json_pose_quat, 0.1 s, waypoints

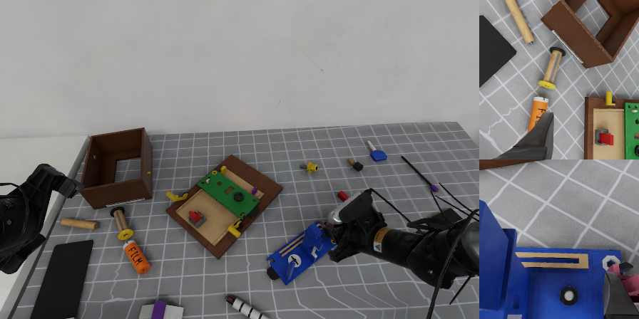R 285 -151 44, 56 40 -72, 57 -82 0, 17. L 216 322 257, 62 5 -78, 66 -58 48, 86. Camera 11 38 597, 66 2 -75, 0 -100 -3
{"right": {"position": [0.285, -0.151, 0.044], "rotation": [0.113, -0.886, -0.278, -0.353], "gripper": 0.017}, "left": {"position": [0.216, 0.322, 0.257], "rotation": [0.129, 0.834, 0.443, 0.302], "gripper": 0.086}}

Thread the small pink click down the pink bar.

{"right": {"position": [0.286, -0.150, 0.041], "rotation": [0.115, -0.882, -0.277, -0.363], "gripper": 0.000}, "left": {"position": [0.217, 0.322, 0.256], "rotation": [0.127, 0.835, 0.442, 0.302]}}
